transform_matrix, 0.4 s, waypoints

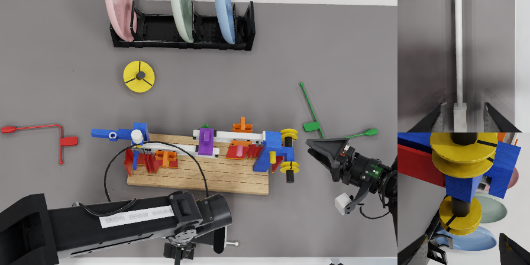R 286 -263 163, 58 76 -31, 1 38 93, 49. L 118 13 18, 0 0 -100, -100 9 0, 25. Camera -5 9 853, 42 -4 -91, 0 -100 4
right matrix: -0.818 0.012 0.575 0.286 0.537 0.376 0.755 -0.263 -0.207 0.927 -0.314 0.163; gripper: 0.049
left matrix: -0.094 -0.996 0.000 0.118 -0.996 0.094 0.002 0.013 -0.002 0.000 -1.000 0.018; gripper: 0.025

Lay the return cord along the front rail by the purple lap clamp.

right matrix: -0.819 0.015 0.573 0.286 0.536 0.377 0.755 -0.263 -0.205 0.926 -0.317 0.163
left matrix: -0.087 -0.996 -0.003 0.120 -0.996 0.087 0.003 0.014 -0.003 0.004 -1.000 0.013
